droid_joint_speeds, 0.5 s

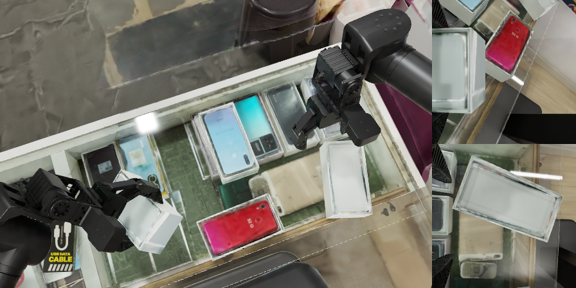R joints -65 -53 78 -72 9 -76 87, 348 -306 72, -30 2 -95, -7 100 4, 95. L joints -35 57 -47 -112 2 -17 -82, 301 108 126, -30 -52 -80, -57 77 -28, 88. Camera 164 21 1052, 26 -9 -96, -34 -94 0

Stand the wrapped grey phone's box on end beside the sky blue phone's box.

[-0.10, -0.04, 0.42, 0.42, -0.57, 0.08, 0.08, 0.00, 0.03, -0.21, 0.09, 0.35, 0.42, 0.12, 0.12, 0.18]
